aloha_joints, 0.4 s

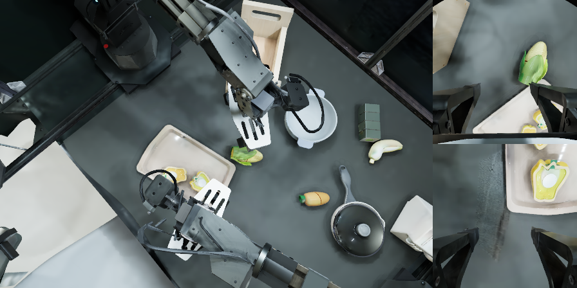R joints 18 32 -18 0 74 6, -157 7 74, 0 1 -100, 98 22 0, 62. L joints 7 8 15 -1 66 -56, 36 102 100, -1 -1 -100, -47 -88 2, 62. Camera -123 4 710, 15 17 -97, 73 -69 -1
[0.116, 0.135, 0.263, -0.015, 1.157, -0.974, 1.00, 0.307, 0.559, -0.321, 0.003, 1.300, 0.105, 1.00]

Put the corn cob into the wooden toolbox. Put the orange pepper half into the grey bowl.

[0.039, 0.333, 0.150, -0.015, 1.080, -1.041, 1.00, 0.197, 0.829, -0.716, 0.005, 1.442, 0.007, 0.96]
